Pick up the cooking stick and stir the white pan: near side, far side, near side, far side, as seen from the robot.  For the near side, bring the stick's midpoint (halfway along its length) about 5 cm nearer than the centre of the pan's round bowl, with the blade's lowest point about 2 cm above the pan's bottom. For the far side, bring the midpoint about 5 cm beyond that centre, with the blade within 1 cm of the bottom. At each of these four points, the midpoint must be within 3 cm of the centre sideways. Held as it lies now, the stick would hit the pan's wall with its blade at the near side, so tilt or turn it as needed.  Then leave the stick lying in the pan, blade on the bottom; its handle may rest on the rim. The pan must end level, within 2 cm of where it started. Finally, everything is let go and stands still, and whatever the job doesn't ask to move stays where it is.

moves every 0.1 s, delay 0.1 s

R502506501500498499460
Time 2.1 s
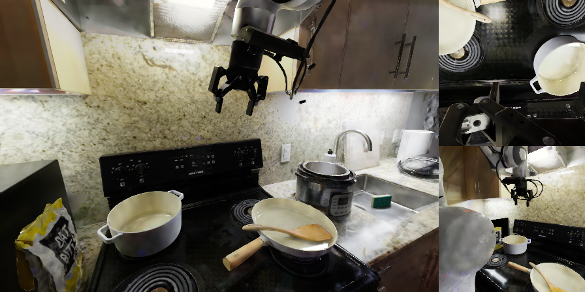C514 R508508368480597516410488459090e595435264

R503511501501496499460
R508528504502490497460
R511542507503485495462
R518560510504478492472
R523572513504473490482
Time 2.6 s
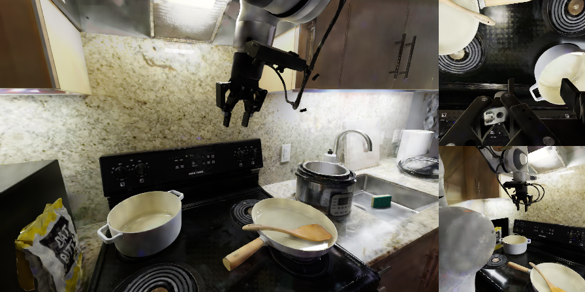C514 R510519368482597514415492449046e594435266

R526579515504469488492
R526581515503467486500
R527581516501465484500
R527580516500464483500
R528578518498463481500
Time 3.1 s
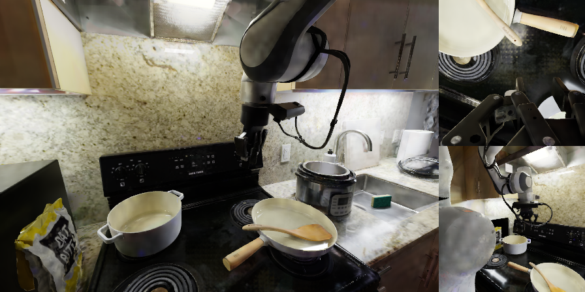C514 R521549372496599511442507419038e588435278

R529576520496462480500
R529572521493462478500
R528568524491463478500
R524557525490468479500
R523548524490472480500
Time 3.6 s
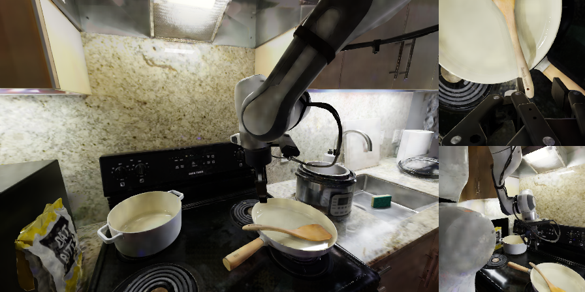C514 R533577375519598505487508401038e578440295

R517533521491479484500
R512520518493485488500
R507508515496491493500
R504500512498495496500
R503496510500497497500
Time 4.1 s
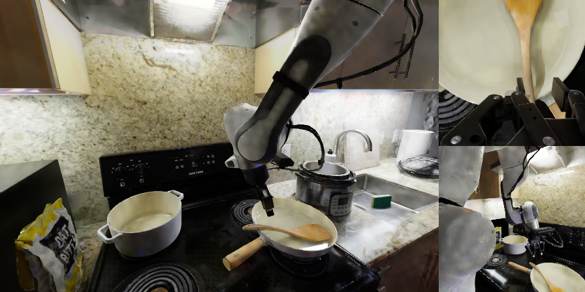C514 R537587379532595501505500400038e571446306

R503495508
R503495507
R503496506
R502496505
R502498504
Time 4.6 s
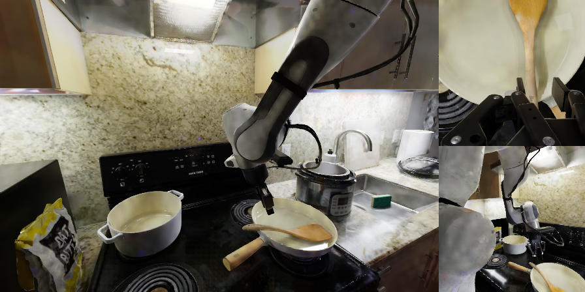C514 R538586380533594502507500400038e571446307

R501499502
hold
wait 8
R502506499500500498500
R504513498500500496500
R508526497500501493500
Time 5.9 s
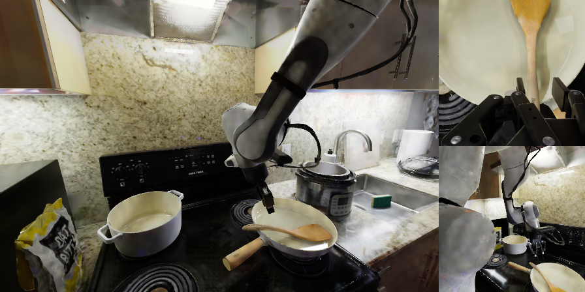C514 R539587381535594503508500400038e570447308

R511538496501502491500
R508534497501503492500
R507534499501503494500
R505531501502502496500
R505528503502502498500
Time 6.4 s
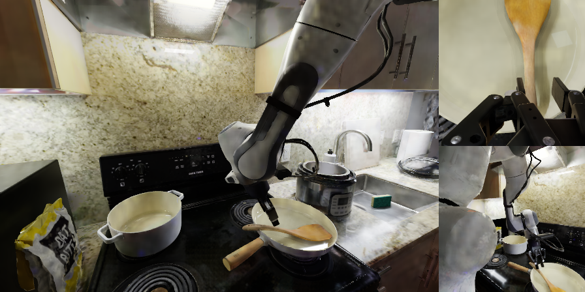C514 R543598379544590502508498400038e565452313

R504523502
R502521502
R500518503502502502500
R499515502502502502500
R499514502502501502500
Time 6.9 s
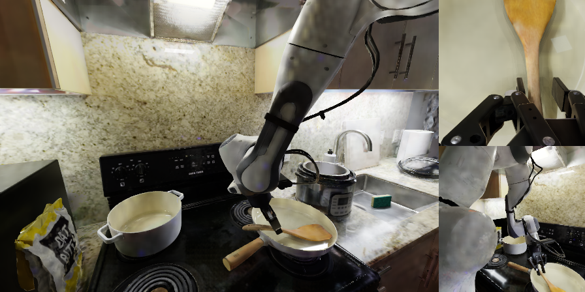C514 R546605379546589501508497400038e563456317

R499513502503501502500
R498511501503501502500
R498511501502502502500
R498511500502502502500
R497509501502502502500
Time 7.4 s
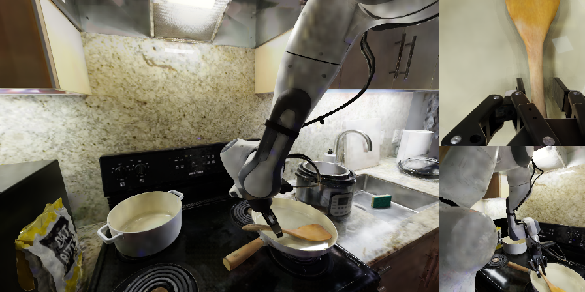C514 R547608379546589502508498400038e562458318

R497507501502502502500
R496505501502501502500
R496504501502501502500
R496503500502501503500
R496503500502502503500
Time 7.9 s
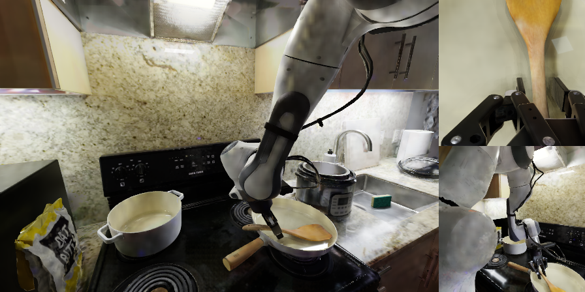C514 R546610380546589502508498400038e561459319

R498503499502501502500
R500502498
R501501497
R501500497
R501499498
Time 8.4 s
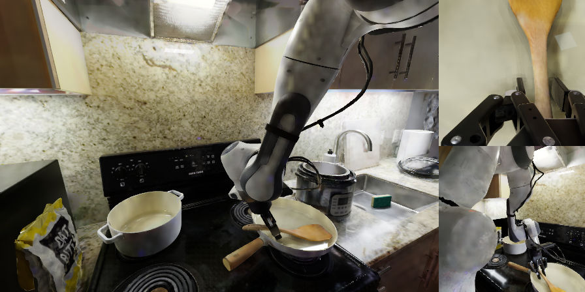C514 R546611380545589503507500400038e561459319

R501498499
R501498500
R500498500
R500498500
R500498500
R500498500
R500498500
R500498500
R500498500
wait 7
R500500500500500500462
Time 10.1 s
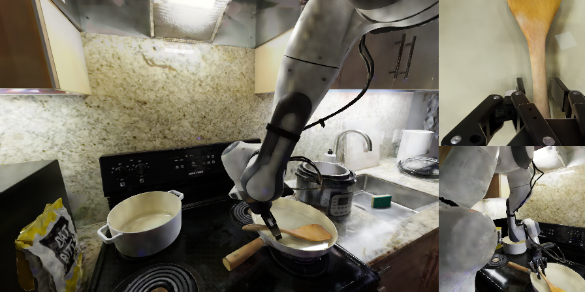C514 R546610380544590503507500400038e561459319

R500500500500500500462
R500500500500500500465
R500500500500500500476
R500500500500500500483
R500500500500500500483
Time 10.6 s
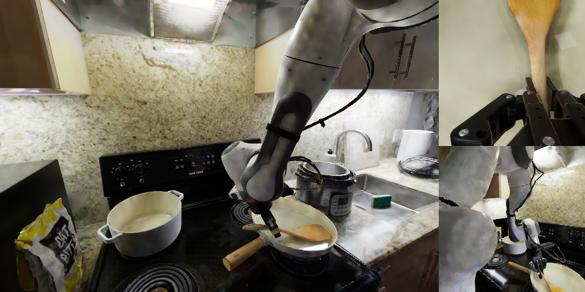C514 R546610380544590503507500400017e562457318

R500500500500500500483
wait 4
R499493500
R498485499
R494469498499500508490
R490454496498500516490
R490446493497500524490
R494442491496500529490
R502445489497499531490
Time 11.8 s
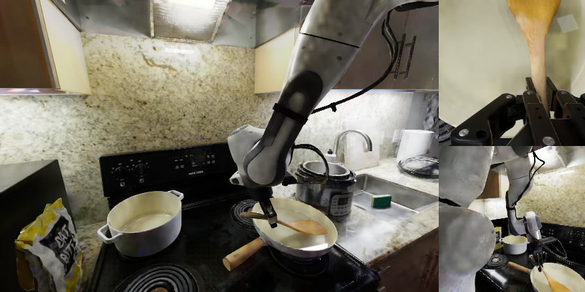C514 R542597381527596502506500400017e570450311

R507449488497499532490
R512456488498498532490
R516460489499498532490
R521464493500498532490
R524467496500498532490
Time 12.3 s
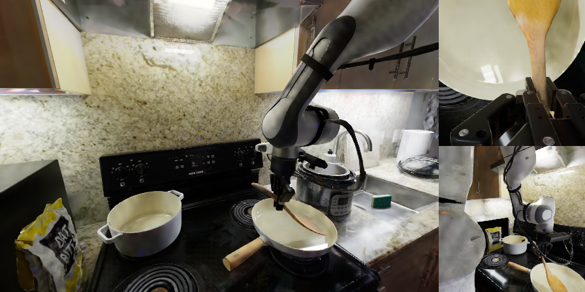C514 R547581378485599497505498400017e584440297

R527469499500498531490
R527470500499498531490
R521475502500498525490
R514480504500498520490
R502486504501498513490
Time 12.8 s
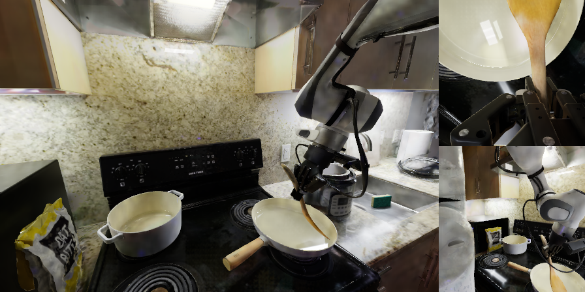C514 R560573377454589496506499400017e591437290

R493490504501498508490
R489492505501498506490
R489493505501499505490
R490493506501499505490
R490493506501499504490
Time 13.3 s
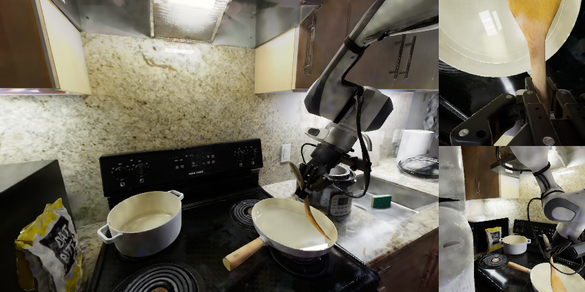C514 R560572376450587496507499400017e592437290

R492494506501499503490
R494496505
R496498503
R498500501
hold
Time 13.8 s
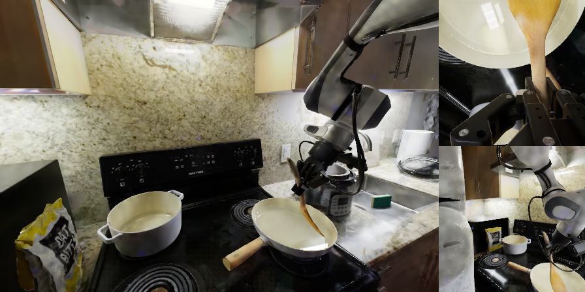C514 R558570378448585496508500400017e592437290

R500502500
R501502500
R501502500
R501502500
R501502500
R501502500
R501502500
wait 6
R499501509
R497502516
R493506533
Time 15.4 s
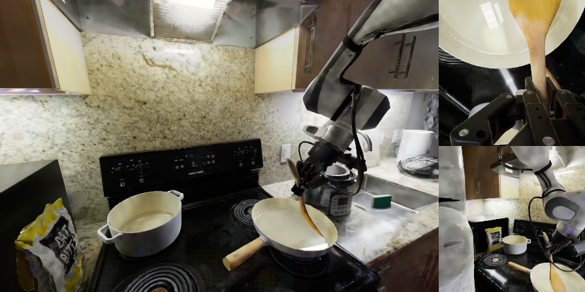C514 R558570379448585496508500400017e591437292

R489510547
R486513557
R484516562
R486516554
R489514544497501498490
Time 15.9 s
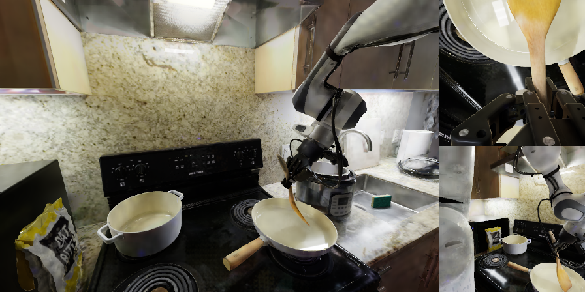C514 R554572396447585498508502400017e591441304

R493510528497501498490
R496505515
R498501506
hold
R501497491
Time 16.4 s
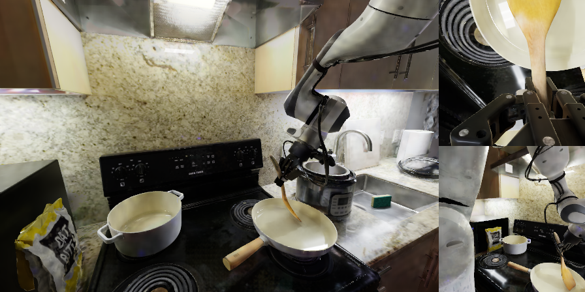C514 R552575404447585497507502400017e590445312

R504497482
R508493465
R513490447
R518486433
R521482427
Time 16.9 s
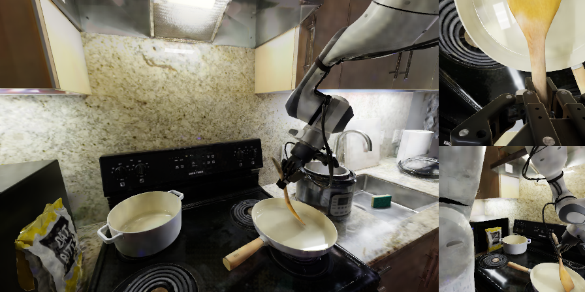C514 R554575395448585495507498400017e590443307

R519481436
R516482446
R510486464
R506490477
R504493486
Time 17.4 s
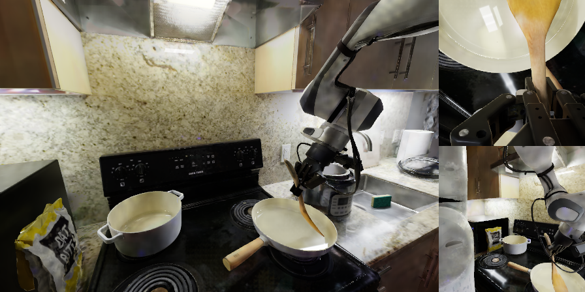C514 R558572379449586495507498400017e591438294

R503495491
R501497501
R498499510
R493502528
R488506545
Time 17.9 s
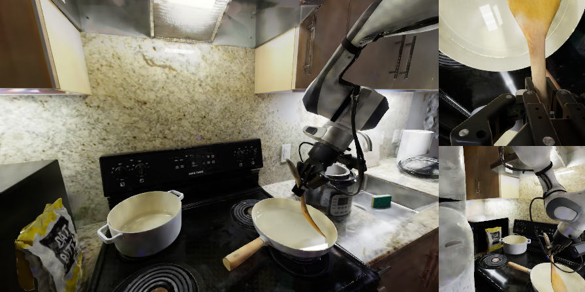C514 R558571379449586496507499400017e592438294

R483511559
R480517566
R480519558
R482519548
R487515532
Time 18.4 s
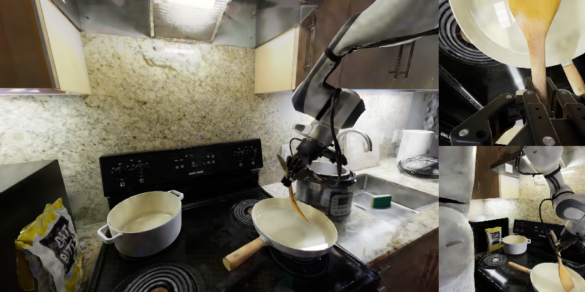C514 R554572397447585498507502400017e591441304

R491511519
R494507510
R495504506
R495503504
R495503503
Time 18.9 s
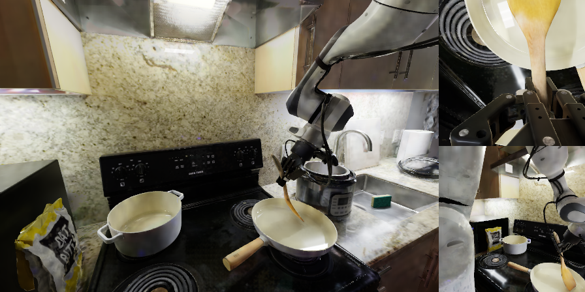C514 R553574402447585498507501400017e590444310

R496504502
R497504502
R499503501
hold
hold
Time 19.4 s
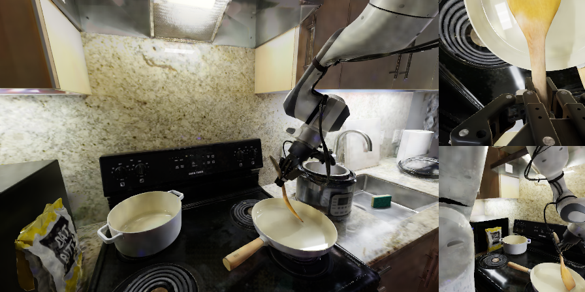C514 R552575402448586496507499400017e590445311

hold
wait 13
R498500498501500497490
R496502498501500495490
R490507494501500487490
R483513491502500479490
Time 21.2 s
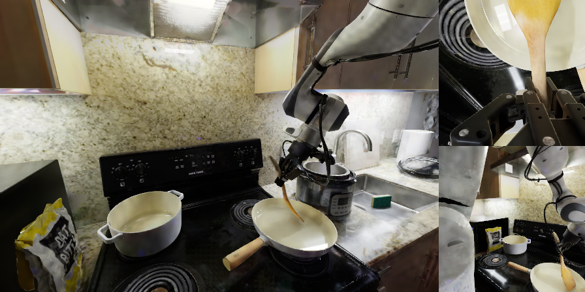C514 R552575402452587495508498400017e588445311

R479520486504501474490
R477523483505501473490
R482528480505501473490
R488531479505501473490
R493536482505501473490
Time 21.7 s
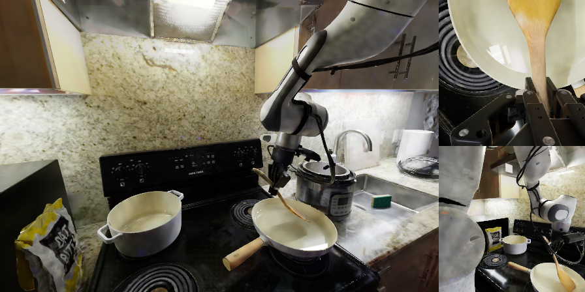C514 R545583395485599496509497400017e581445310

R494541485505501474490
R495548491505501474490
R495553495505501474490
R497552502505500475490
R497549507504500476490
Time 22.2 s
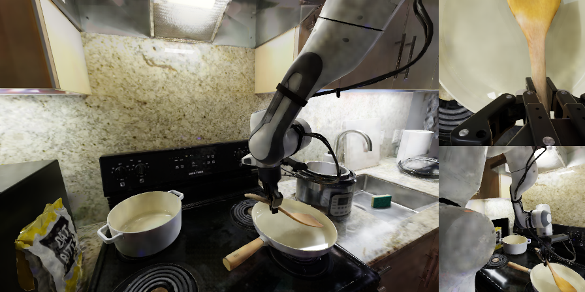C514 R545597387520598500507498400017e569450311

R499542511503500479490
R499535513503500482490
R499527513503500487490
R499520511502500490490
R498514509502499494490
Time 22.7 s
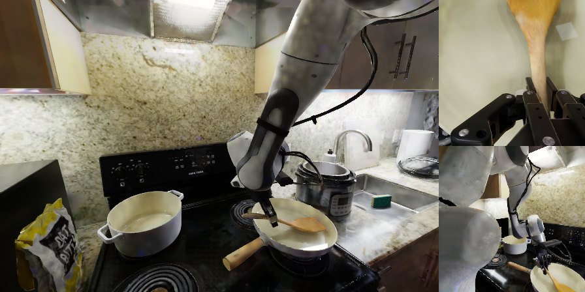C514 R546607388540592502507499400017e558459316

R497509508501499496490
R497507506
R497506505
R496506504
R496507503
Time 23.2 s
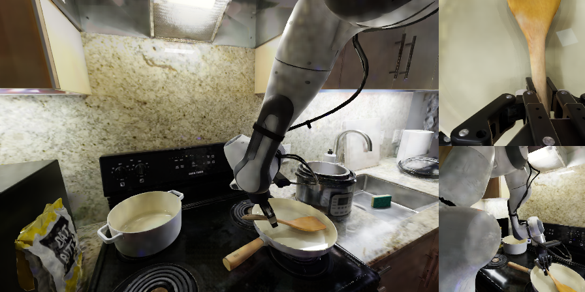C514 R546608389542591502506499400017e555461317

R496507502
R497505501
R499503501
hold
hold
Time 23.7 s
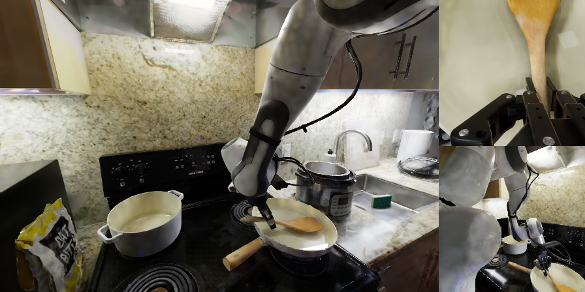C514 R545610390544590503508499400017e554463317

R501498500
hold
hold
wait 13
R500500499500500500527
R500500499500500500527
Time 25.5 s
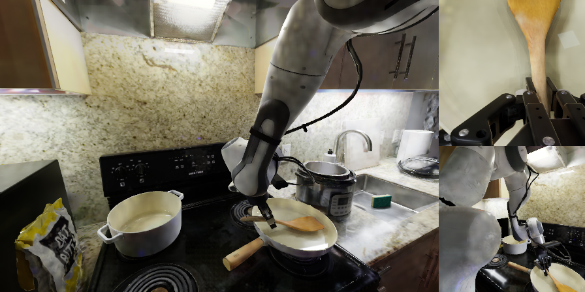C514 R545609390543590503507500400017e554462317

R499500500500500500527
R499500500500500500518
R499492500500500502509
R500485500500500503500
R501467499499500507500
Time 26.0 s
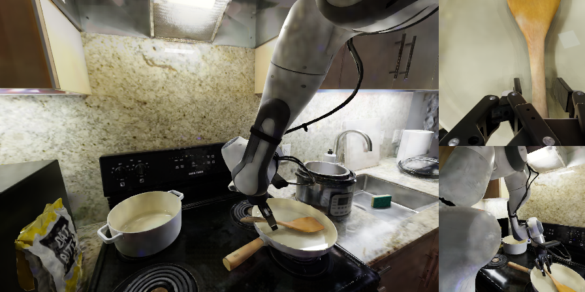C514 R545608390543590503507500400045e556460316

R503451499499500510500
R507440498498500512500
R509434496497500513500
R510438494497500513500
R510444493497499513500
